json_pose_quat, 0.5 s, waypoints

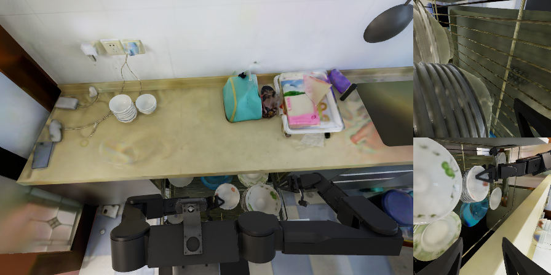R 215 -413 3, 4 78 -62, 4 62 78, 45. L 201 -116 -266, 6 -78 -62, -6 62 -78, 79. Camera -11 -49 1021, 46 -2 -89, -7 -100 -1
{"right": {"position": [0.215, -0.413, 0.003], "rotation": [0.008, 0.026, 0.900, 0.434], "gripper": 0.045}, "left": {"position": [0.201, -0.116, -0.266], "rotation": [0.015, -0.041, 0.899, -0.435], "gripper": 0.079}}

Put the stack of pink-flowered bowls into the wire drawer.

{"right": {"rotation": [0.008, 0.027, 0.901, 0.434], "gripper": 0.046}, "left": {"position": [0.215, -0.042, -0.194], "rotation": [0.008, -0.083, 0.875, -0.477], "gripper": 0.081}}
